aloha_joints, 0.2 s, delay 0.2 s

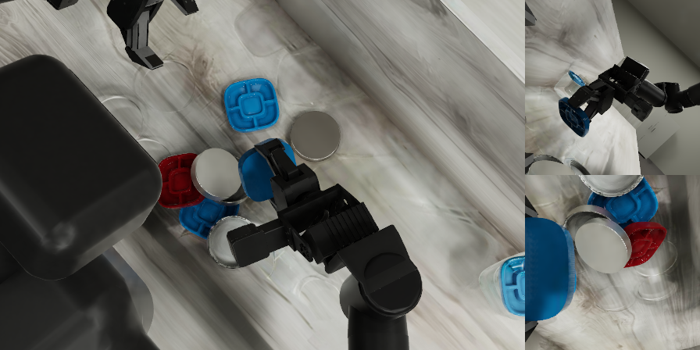R joints -12 -48 47 -109 44 -29 42, 281 -45 119, 6 69 -72, 33 67 67, 89. L joints -14 38 -42 -51 24 -88 -59, 300 166 196, 0 -100 0, -71 0 -71, 107. Camera 145 -180 1201, 11 12 -99, 74 -68 0
[-0.238, 0.669, -0.725, -0.891, 0.418, -1.532, -1.038, 1.00, -0.202, -0.841, 0.822, -1.906, 0.761, -0.501, 0.725, 0.83]

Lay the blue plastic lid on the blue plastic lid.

[-0.201, 0.640, -0.653, -0.915, 0.461, -1.508, -1.141, 1.00, -0.216, -0.851, 0.793, -1.861, 0.962, -0.656, 0.362, 0.70]
